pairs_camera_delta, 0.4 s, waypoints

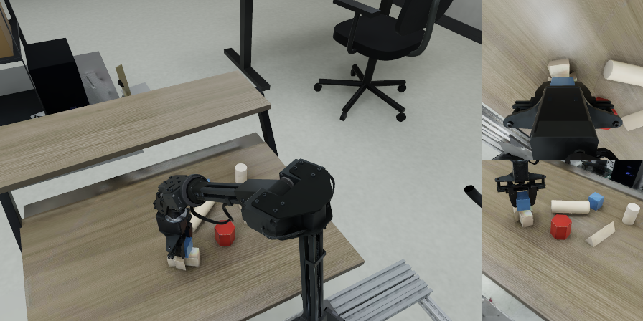R -116 167 717, 0 74 67, 25 -66 71, 30. Camera 668, 1 -73 -68

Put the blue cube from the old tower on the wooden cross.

position x=-3 y=+7 z=+6 rotation rx=+0.3 ry=-0.2 rz=+0.8 grip=+26
